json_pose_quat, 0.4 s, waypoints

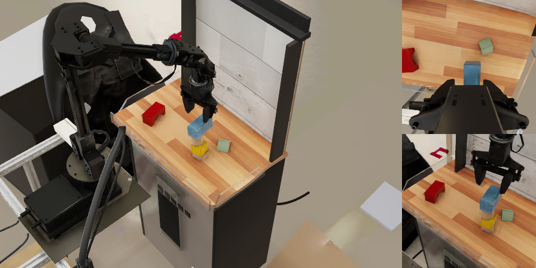R 267 -49 133, 2 1 -100, 17 -99 -1, 45. Camera -314 -683 980, 46 50 -73, 73 -68 0
{"arm": {"position": [0.267, -0.049, 0.133], "rotation": [0.004, -0.996, -0.083, -0.012], "gripper": 0.045}}

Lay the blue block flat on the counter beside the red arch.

{"arm": {"position": [0.265, -0.056, 0.102], "rotation": [0.002, -0.996, -0.086, -0.005], "gripper": 0.046}}
